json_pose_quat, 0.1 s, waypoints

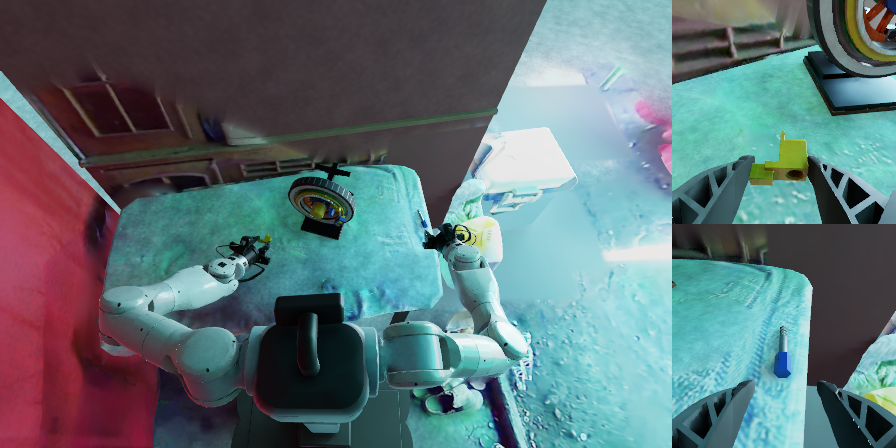R 515 -424 52, 81 17 -57, 20 -98 0, 51. L 499 184 66, 75 -41 -52, -48 -88 0, 40. Camera -169 -33 1320, 50 -3 -86, -5 -100 0
{"right": {"position": [0.515, -0.424, 0.052], "rotation": [0.048, -0.880, -0.089, -0.464], "gripper": 0.051}, "left": {"position": [0.499, 0.184, 0.066], "rotation": [0.121, 0.845, -0.216, 0.474], "gripper": 0.040}}

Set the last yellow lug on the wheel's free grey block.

{"right": {"rotation": [0.051, -0.880, -0.087, -0.465]}, "left": {"position": [0.504, 0.152, 0.107], "rotation": [0.125, 0.841, -0.221, 0.478], "gripper": 0.025}}
